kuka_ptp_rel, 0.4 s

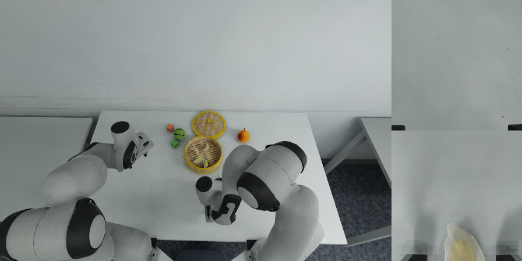R joints 36 18 7 -157 -38 168 34, 224 -43 17, 0 -12 -99, 100 2 -1, 51. L joints -11 -20 13 -159 7 139 -4, 372 313 212, 0 0 -100, 72 -69 0, 78. Camera -115 1 1185, 56 3 -83, 2 -100 -2

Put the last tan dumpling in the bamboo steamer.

R: PTP_REL {A1 -0.12, A2 -0.11, A3 0.17, A4 0.05, A5 -0.15, A6 -0.16, A7 0.21}
R: GRIP(28.4)
